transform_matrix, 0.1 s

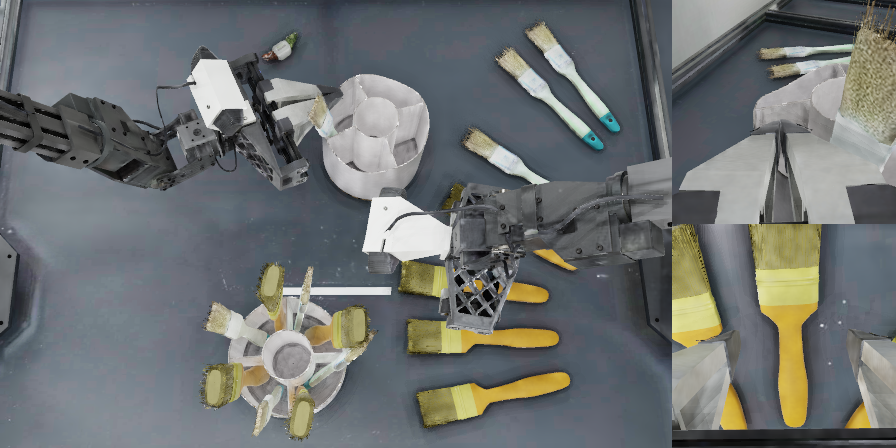R 14 -153 49, 0 -1 -100, 99 -17 0, 58. L 204 3 110, 41 -90 -12, -91 -42 1, 0. Camera -148 -4 822, 28 0 -96, -1 -100 0
right matrix: 0.168 0.986 -0.003 0.014 0.986 -0.168 -0.006 -0.153 -0.007 -0.002 -1.000 0.049; gripper: 0.058
left matrix: 0.055 -0.909 0.412 0.204 -0.104 -0.416 -0.904 0.003 0.993 0.007 -0.117 0.110; gripper: 0.000

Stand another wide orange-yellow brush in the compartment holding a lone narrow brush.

right matrix: 0.151 0.988 0.003 0.011 0.988 -0.151 -0.006 -0.146 -0.005 0.004 -1.000 0.042
left matrix: 0.079 -0.913 0.400 0.198 -0.181 -0.408 -0.895 0.012 0.980 -0.002 -0.198 0.084
